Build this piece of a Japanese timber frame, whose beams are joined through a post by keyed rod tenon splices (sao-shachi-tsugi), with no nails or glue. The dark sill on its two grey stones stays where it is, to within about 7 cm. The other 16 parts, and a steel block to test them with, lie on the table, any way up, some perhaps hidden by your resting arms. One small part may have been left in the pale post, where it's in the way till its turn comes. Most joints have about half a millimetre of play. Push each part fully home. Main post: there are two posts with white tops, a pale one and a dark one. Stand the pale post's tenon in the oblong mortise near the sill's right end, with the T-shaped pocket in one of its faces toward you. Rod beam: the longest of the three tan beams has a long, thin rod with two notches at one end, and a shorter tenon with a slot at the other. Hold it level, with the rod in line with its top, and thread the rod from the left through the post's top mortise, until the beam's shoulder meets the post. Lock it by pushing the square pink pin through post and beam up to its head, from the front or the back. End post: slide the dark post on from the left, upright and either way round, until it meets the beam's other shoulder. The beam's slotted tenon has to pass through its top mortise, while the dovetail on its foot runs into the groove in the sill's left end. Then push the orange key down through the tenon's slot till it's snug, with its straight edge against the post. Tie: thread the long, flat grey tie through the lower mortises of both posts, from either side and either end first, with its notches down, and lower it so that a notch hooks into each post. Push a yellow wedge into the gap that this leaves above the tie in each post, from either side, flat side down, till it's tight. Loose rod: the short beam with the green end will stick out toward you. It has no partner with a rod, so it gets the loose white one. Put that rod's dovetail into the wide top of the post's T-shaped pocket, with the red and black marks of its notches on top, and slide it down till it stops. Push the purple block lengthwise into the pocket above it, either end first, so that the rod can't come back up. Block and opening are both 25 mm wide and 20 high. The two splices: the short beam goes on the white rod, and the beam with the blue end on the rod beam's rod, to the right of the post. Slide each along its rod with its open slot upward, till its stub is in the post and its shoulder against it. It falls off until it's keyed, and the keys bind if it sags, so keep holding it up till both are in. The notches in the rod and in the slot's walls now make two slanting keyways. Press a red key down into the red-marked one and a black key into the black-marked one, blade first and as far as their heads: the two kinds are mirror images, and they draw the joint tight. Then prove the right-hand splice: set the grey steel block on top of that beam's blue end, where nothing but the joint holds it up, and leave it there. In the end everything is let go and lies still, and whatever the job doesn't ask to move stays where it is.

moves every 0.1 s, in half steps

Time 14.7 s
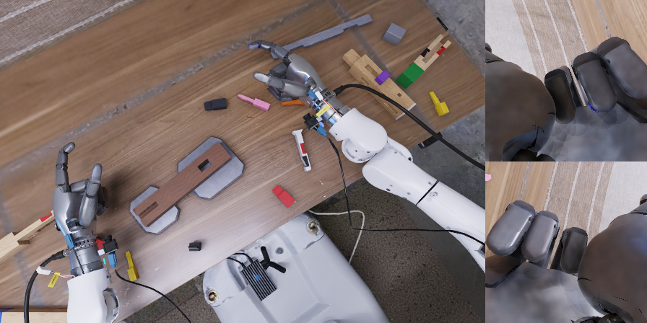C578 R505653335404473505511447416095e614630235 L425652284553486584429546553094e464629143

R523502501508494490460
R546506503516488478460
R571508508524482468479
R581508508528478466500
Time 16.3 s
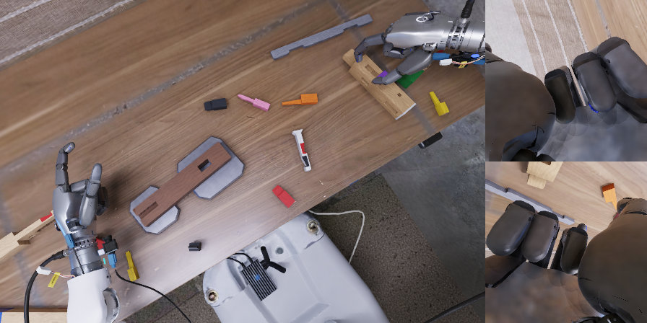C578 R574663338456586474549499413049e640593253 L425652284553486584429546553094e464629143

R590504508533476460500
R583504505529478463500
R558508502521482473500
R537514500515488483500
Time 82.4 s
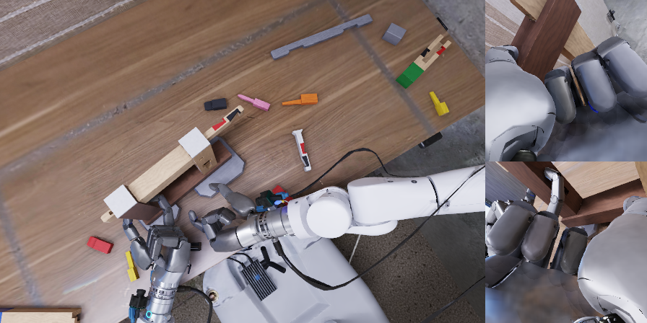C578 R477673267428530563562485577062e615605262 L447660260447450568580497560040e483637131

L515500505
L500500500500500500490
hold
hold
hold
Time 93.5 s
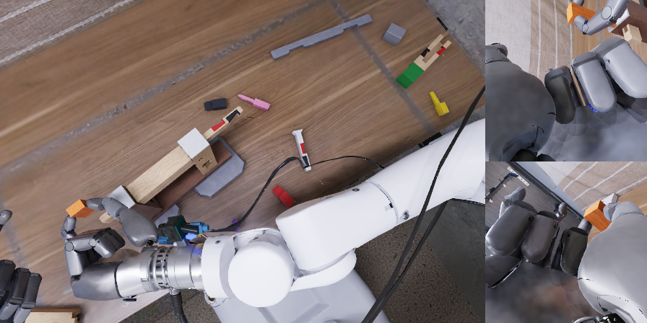C578 R440617258433517573574509566021e584595270 L421604251545485588465588533062e451605108

R501516496
R503516495
R503514495
R501514496
R501514496
R504514497
R504514497
R500512492497498496490
R499510486
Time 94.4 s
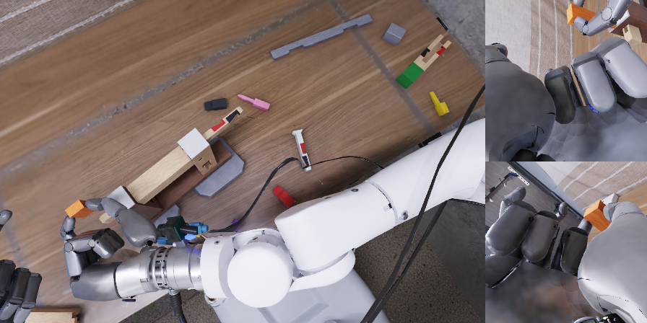C578 R439617257433517572574509567021e584595270 L421604251545485588465588533062e451605108

R499516488
R500520492
R502518500
R500510502
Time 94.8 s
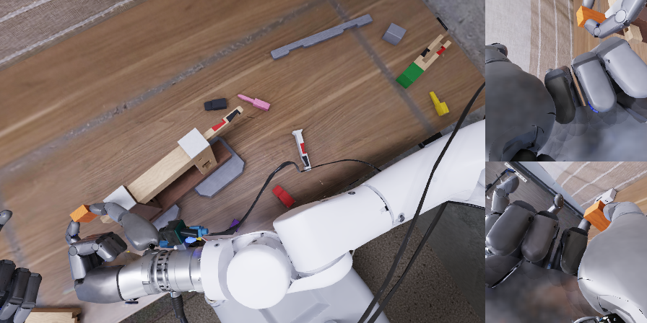C578 R440621256433519572574508567021e583596270 L421604251545485588465588533062e451605108

R500508500
R500506502
hold
hold
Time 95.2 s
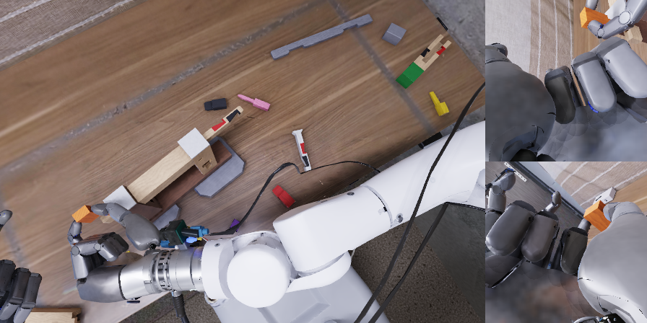C578 R440622256433519572574508567021e584597269 L421604251545485588465588533062e451605108

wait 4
R502502502498498502490
R507504503
R507510503
R502508500
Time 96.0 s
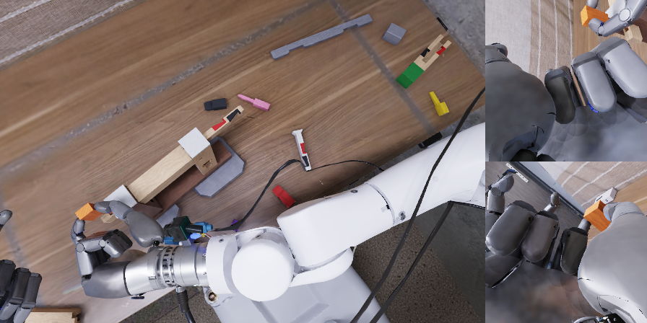C578 R440623257432518571573509567021e585597269 L421604251545485588465588533062e451605108

R500506498
R500506498
R500512498
R500514498
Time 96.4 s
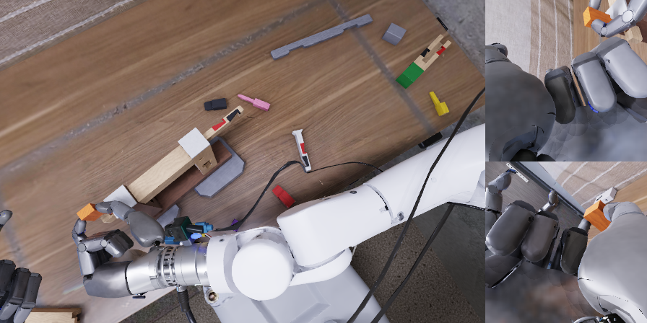C578 R440624257432518571573509568021e585598269 L421604251545485588465588533062e451605108

R500516498
R500514498
R500516498
R500514498
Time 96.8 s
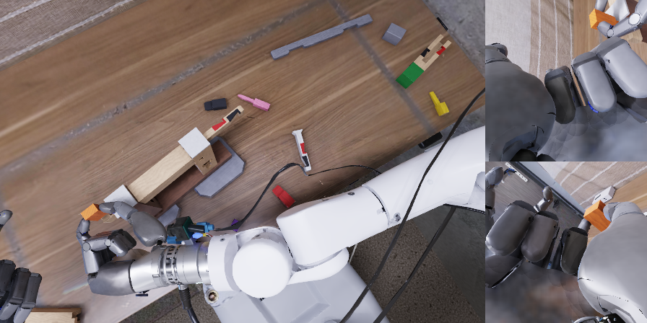C578 R440627257432518571573509568021e586599268 L421604251545485588465588533062e451605108

R500516498
R500516498
R500516498
R500514498
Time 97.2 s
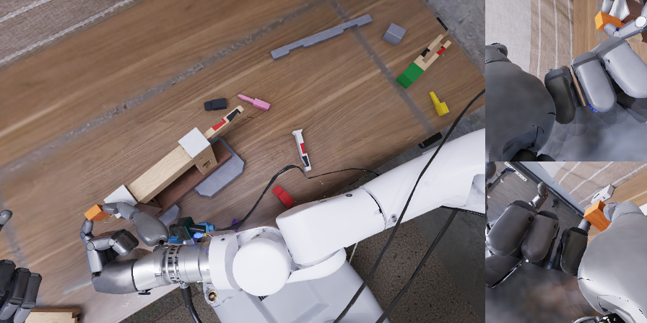C578 R440630257432518571573509568021e586600268 L421604251545485588465588533062e451605108

R500516498
R500514498
R500510498
R500506498
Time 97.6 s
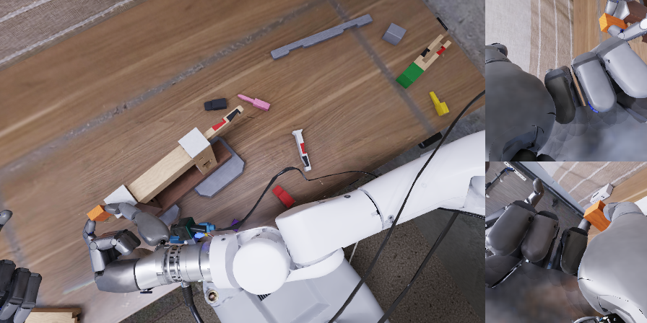C578 R440632257432518571573509568021e586601267 L421604251545485588465588533062e451605108

R500504498
hold
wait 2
R500504500
R502508500500500498490
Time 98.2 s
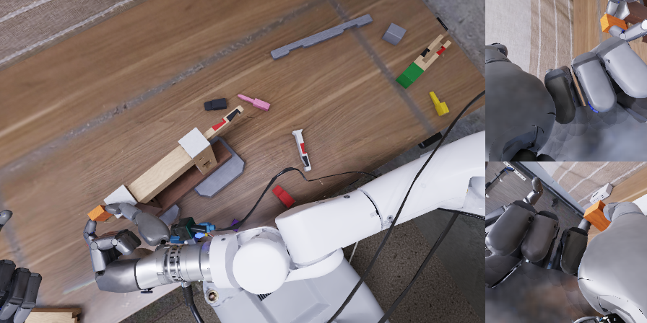C578 R440632257432518571573509568021e586601267 L421604251545485588465588533062e451605108

R502510500
R504512501
R504514501
R502512500500500498490
